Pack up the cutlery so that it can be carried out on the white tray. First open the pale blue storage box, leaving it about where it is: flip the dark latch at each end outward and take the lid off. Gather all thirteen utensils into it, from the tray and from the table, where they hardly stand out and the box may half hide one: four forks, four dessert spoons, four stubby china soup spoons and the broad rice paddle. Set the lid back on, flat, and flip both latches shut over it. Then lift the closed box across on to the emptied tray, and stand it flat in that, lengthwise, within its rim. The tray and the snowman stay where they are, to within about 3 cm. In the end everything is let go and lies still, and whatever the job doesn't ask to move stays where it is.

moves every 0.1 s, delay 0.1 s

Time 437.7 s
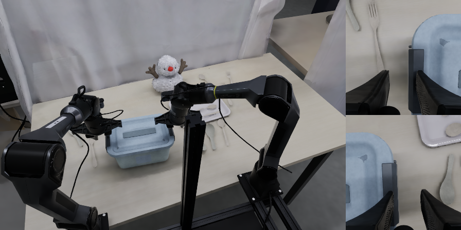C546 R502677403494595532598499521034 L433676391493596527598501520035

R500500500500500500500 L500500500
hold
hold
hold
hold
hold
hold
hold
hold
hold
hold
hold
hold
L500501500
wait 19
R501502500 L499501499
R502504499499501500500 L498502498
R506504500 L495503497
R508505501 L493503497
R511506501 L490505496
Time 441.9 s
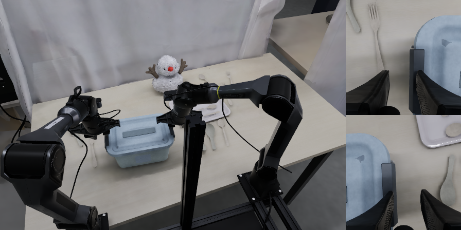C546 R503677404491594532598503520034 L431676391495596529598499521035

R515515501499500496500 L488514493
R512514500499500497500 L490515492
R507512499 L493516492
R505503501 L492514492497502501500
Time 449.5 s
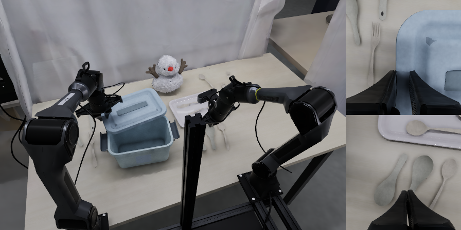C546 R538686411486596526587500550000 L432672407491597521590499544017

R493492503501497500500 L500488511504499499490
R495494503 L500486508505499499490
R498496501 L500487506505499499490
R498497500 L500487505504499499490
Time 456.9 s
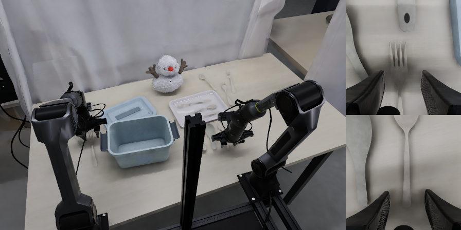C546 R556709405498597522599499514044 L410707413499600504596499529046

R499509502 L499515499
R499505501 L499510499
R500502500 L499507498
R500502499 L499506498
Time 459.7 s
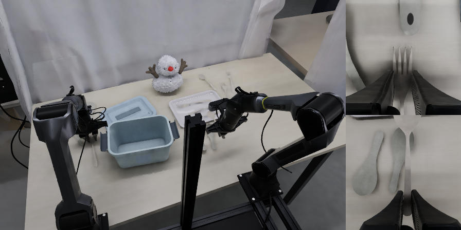C546 R545689406492596526592497539010 L410711414499600505595499531023

R431446495502470503491
R429452493500468502491
R425461490499466500491
R421467488498464499491
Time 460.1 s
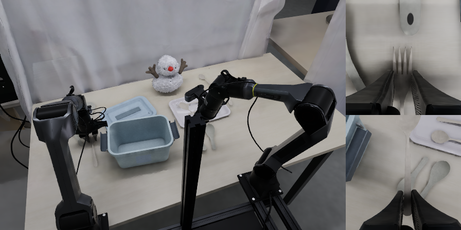C546 R522672405482596523573498568010 L410711414499600505595499531023

R417483485497462497491
R415497484497460496491
R423523483497460493491
R432541483497461492491
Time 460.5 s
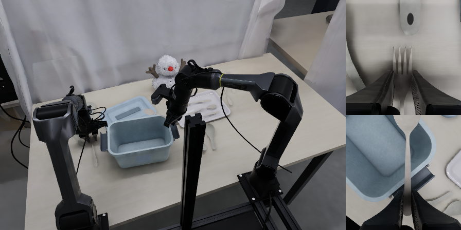C546 R495669401481598510539498592010 L410711414499600505595499531023

R452553486497466491491
R467557490498470490491
R481545495499478492491
R488533499500484495491
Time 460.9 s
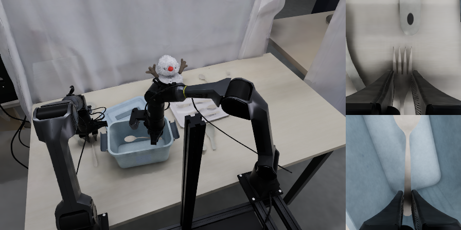C546 R481689396494600500502500600010 L410711414499600505595499531023

R492517502501490498491
R493508503502493500491
R493500504502496502491
R493496503502497503491
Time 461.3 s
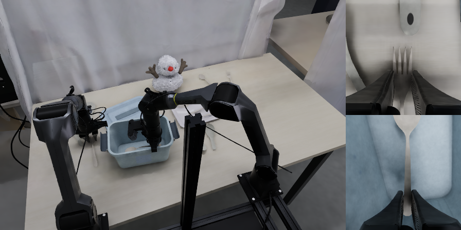C546 R481697396501600498491502600010 L410711414499600505595499531023

R494497503501498503520 L500487500
R494497502501499503520 L499473501
R494496503501499503515 L499449498501506501490
R494496502501499503500 L499427496504513502490
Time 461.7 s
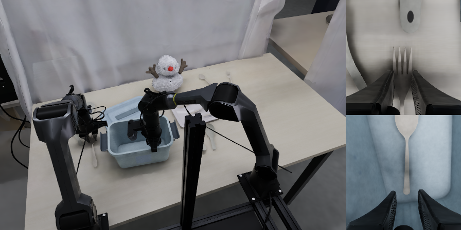C546 R480697396501600499490501599028 L410709413500600502595499531023

R495479502501506507500 L507414490509520504490
R496461501501513511500 L514413483513525505490
R509441501502523514500 L527420479515527504490
R523430500502530515500 L540428476515530504490
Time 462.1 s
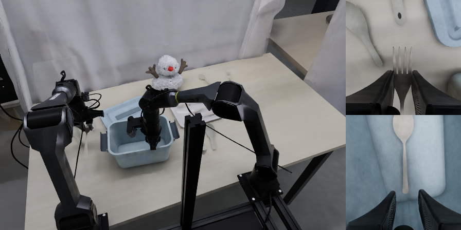C546 R479691396495600501495499600028 L412685410498599511599500513023

R543437502502536513500 L552435479516530502490
R557447505502539511500 L559440482516530500490
R568469507502541509513 L565445486515529498490
R572486510503541508513 L569449489514529497490
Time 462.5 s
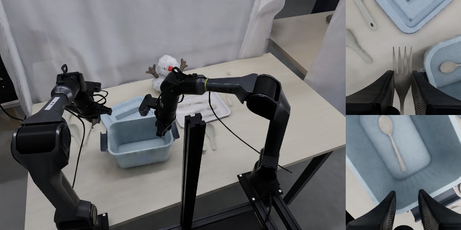C546 R493671396484598508532498595031 L428667404502597526598502481023

R573505512503541507507 L574455492512529496490
R571517513504541507500 L576458494511529495490
R567528513505540507500 L578469497510529494490
R563535513506539507500 L579480498509530493490
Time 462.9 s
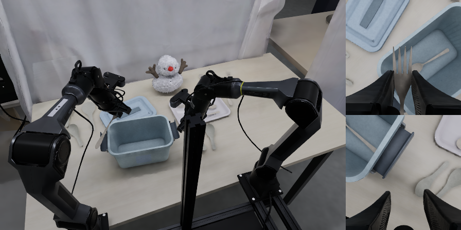C546 R517673398484597519570497571041 L451657402516593532588502452023

R558543513506538506500 L567509499507530493490
R555547512506537506500 L555532502507530493490
R541548510506534505500 L536553502507528493490
R528547508506532505500 L522563501507527493490
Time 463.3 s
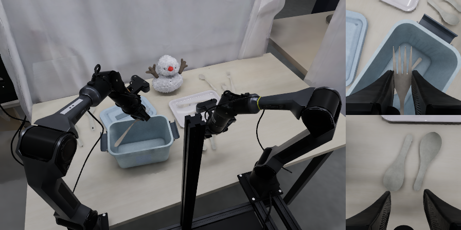C546 R537688401492595530593497537041 L471663401533590528568498427023

R513530506504521504500 L512559502507523493490
R505515503502511503500 L506552504507519494490
R501505501501503501500 L503536505507513495490
R501503499 L502524505506510496490
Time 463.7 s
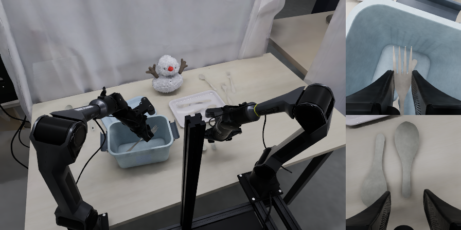C546 R542697403496593536599499515041 L476686400545587519547495412023

R502503498 L502512505505507497490
R502502498 L502505504505504497490
R502502499 L502499503504502498490
L501495503503501498490
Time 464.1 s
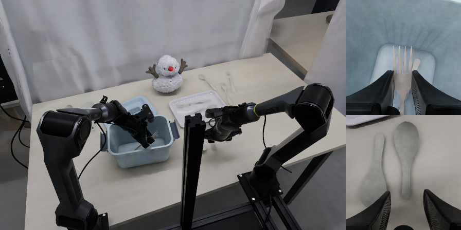C546 R542698403496593536599499514041 L476692401549585518541496409023

L501494502502501499520
L501494502502501499520
L501494502502501499516
L501494502
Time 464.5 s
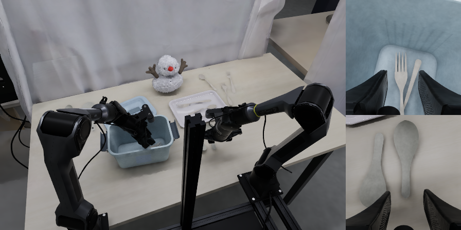C546 R542698403496593536599499514041 L476693401549585519541497409040

L501494502
L501495502
L501495501
L501495501
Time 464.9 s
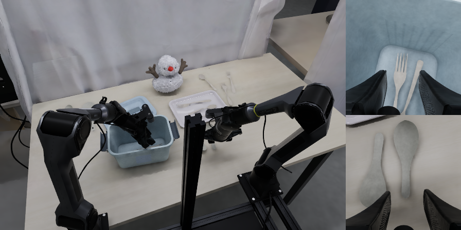C546 R542698403496593536599499514041 L476692401549585519540497409041

L501496501
L494481503501490500500
L487465506500480500500
L466457511499468500500
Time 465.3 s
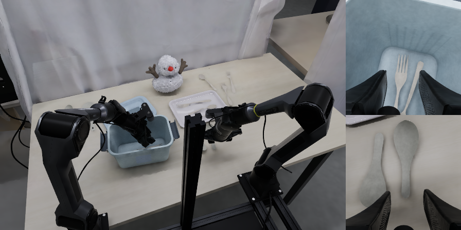C546 R542698403496593536599499514041 L476689402549584523544498410041

L447457515498462501500
L432463517498458502500
L427468516497457502500
L424478513497457501507
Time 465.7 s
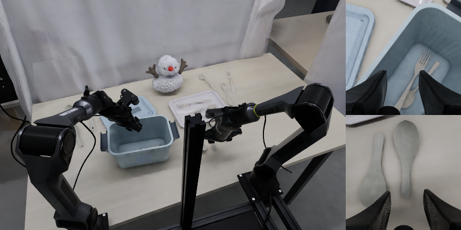C546 R542698403496593536599499514041 L460675406536585539576498435041

L423485512497457501507
L422495510497458501500
L421502508497458501500
L421515505498458501500
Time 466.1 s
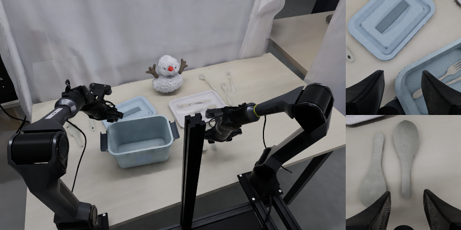C546 R542698403496593536599499514041 L435671409514587547597496478048

L421524504498457501500
L426541501498458501500
L432555496497459501500
L451564494497463501500
